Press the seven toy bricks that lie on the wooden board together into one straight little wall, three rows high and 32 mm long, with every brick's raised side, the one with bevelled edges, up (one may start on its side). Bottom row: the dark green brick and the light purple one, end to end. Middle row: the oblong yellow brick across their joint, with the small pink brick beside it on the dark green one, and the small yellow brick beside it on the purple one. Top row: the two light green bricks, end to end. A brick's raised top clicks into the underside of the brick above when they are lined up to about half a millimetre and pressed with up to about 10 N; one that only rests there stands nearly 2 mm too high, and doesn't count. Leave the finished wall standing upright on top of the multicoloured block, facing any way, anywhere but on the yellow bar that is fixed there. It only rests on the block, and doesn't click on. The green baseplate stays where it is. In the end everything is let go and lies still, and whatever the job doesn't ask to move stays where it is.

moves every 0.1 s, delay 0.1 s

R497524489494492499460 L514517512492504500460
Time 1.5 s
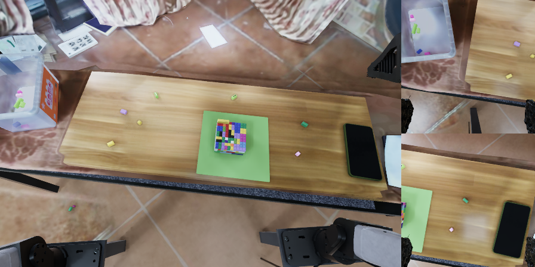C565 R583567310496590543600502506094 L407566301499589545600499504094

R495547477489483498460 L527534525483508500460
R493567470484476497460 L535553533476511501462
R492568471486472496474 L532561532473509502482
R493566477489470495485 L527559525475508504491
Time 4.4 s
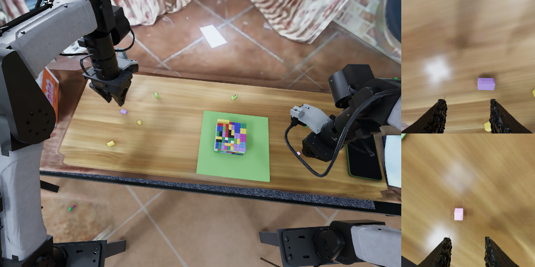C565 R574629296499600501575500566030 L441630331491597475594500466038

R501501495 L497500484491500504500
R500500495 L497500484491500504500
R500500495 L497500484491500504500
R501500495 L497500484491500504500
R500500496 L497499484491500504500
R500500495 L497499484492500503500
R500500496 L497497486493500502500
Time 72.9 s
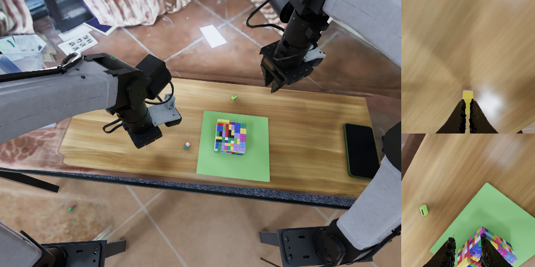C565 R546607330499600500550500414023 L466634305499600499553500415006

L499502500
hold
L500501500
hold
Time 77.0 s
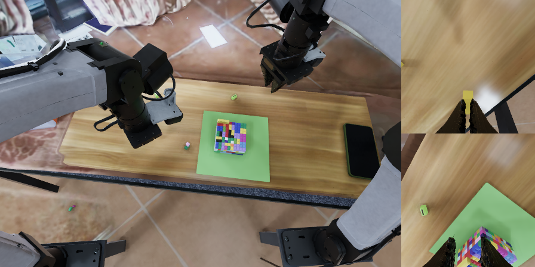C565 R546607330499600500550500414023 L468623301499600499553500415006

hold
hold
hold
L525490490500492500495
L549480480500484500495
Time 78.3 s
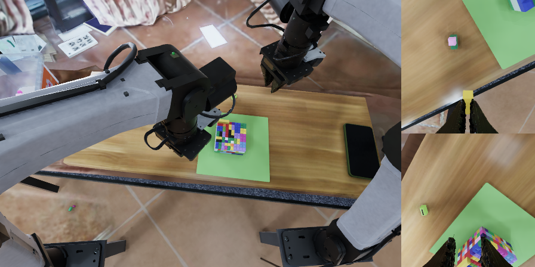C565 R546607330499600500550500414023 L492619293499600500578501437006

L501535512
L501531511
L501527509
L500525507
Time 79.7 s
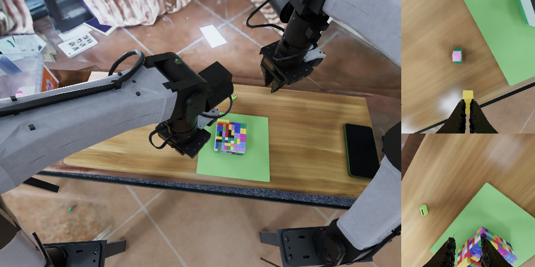C565 R546607330499600500550500414023 L492625295499600500580501439006

L499512503
L501503502
hold
hold
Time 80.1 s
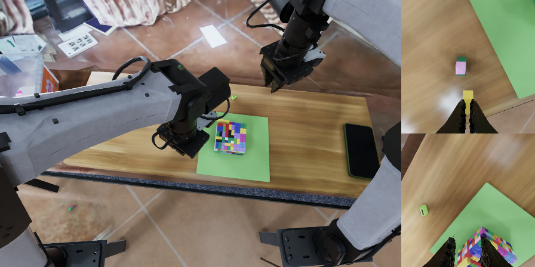C565 R546607330499600500550500414023 L491629297498600499580501440006

hold
hold
L500503501
L499505502500499500495
L499507503
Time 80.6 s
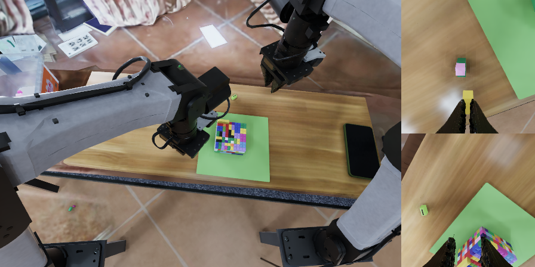C565 R546607330499600500550500414023 L492629297498600499580501440006

L498510503
L499510503500498500495
L499508502
L500506502
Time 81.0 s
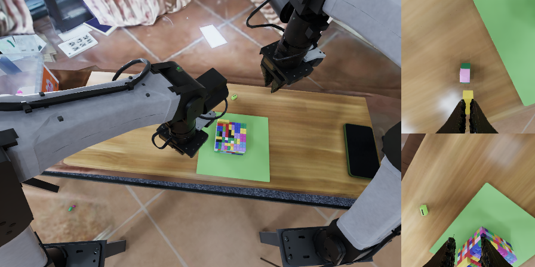C565 R546607330499600500550500414023 L491631298498600499581501441006

L501506502
L500505502
L500504501
L499503500
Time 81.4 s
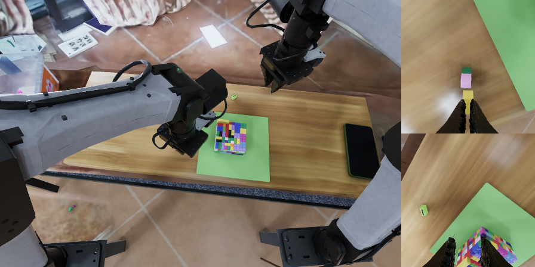C565 R546607330499600500550500414024 L491632298499600499581501441006

L500502500
L500502499
hold
L499502500
L499502500
hold
L500502499
L500502499
L500502499
L500502499
L500502499
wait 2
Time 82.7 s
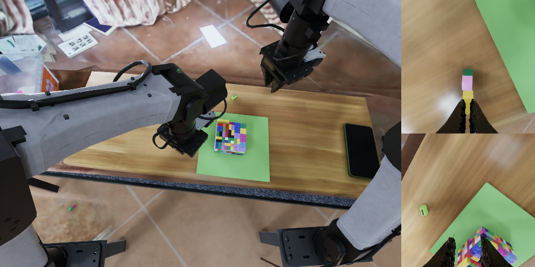C565 R546607330499600500550500414024 L491633298499600499581501441006

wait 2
L500501500
L500502500
L500502500
L500502500
hold
L500501501
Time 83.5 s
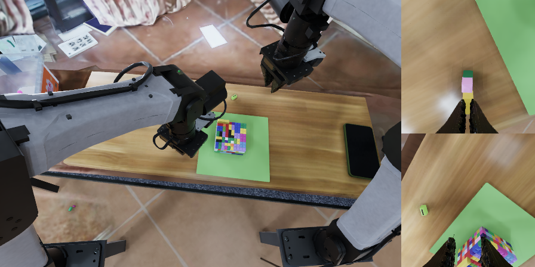C565 R546607330499600499550500414024 L491633298498600499581501441006

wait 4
L500500501
L500500502501499500495
L501500503
L501499503
L501499503
L501499503
L501499503
L501499503
L501499503
L501499503
L501499503
L501499502
L501499502
L501499502
L501499502
L501499502
L501499502
L501499502
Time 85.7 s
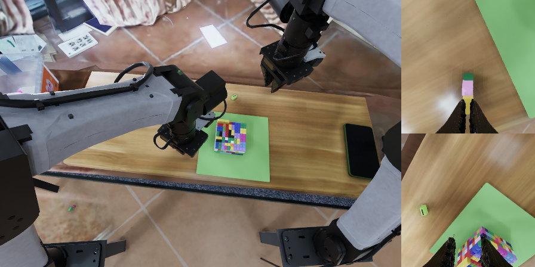C565 R546607330499600499550500414024 L491634299499600499581501442006

hold
hold
hold
L501498500
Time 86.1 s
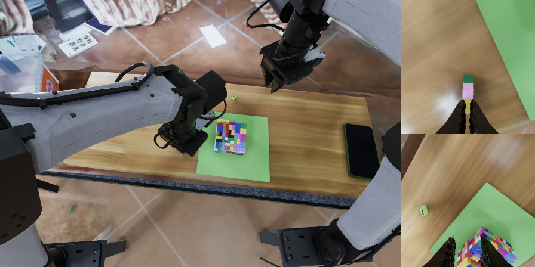C565 R546607330499600499550500414024 L491634299498600499582501442006

L501498500
hold
L501499501
L500502500
L499504499499500500495
L497507497498500501495
L495510495497500502495
L494514493496500503495
L492518491495500504495
L490521490495500505495
L489525488494500506495
L489525488494500506495
L489524488494500506495
L495511494497500503495
L501498500500500499495
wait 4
R476508505500498500506
R453515511500496500506
R436527518500493500500 L500499500500500500519
R432535520500493501500 L500499500500500500519
R460535519501496501500 L500490500500500500514
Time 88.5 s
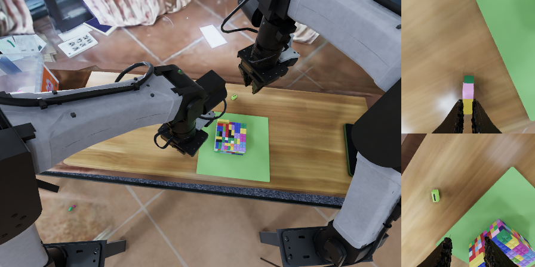C565 R532613333500600498557498418029 L491634299499600499582501442016

R484530519502499502500 L500480500
R498524517503500502500 L500468500
R503524516503501502500 L496460496
R505527513 L474455499498499503506
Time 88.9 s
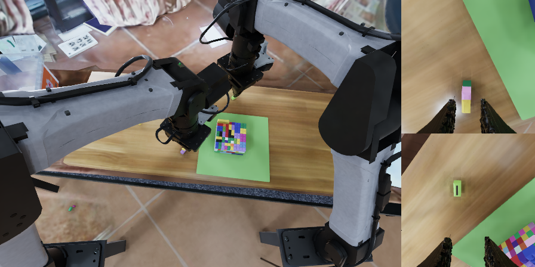C565 R525622337500600498560499420029 L494630302501600502582500442023

R504527511 L452452504497497503506
R503522509 L432457509497496503500
R502517507 L425459513498498502500
R501512505 L426471511498500501500
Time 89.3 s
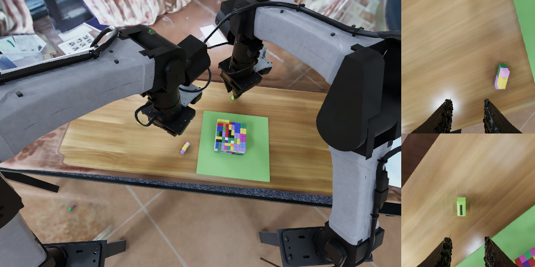C565 R526628339500600499559499419029 L481620309500600502586501449028

R501510504 L427484507497502502500
R501509503 L430502506496503503500
R501509502 L435512507496504502500
R502509502 L463518502497505501500
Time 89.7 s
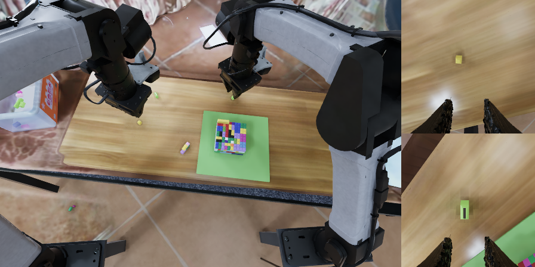C565 R526628340499600500559500419029 L457618317499600500590501456028

R502508502 L491521500500505500500
R502508501 L511523498501506500500
R502508501 L517526497500506500500
R502508501 L515526497500504500500
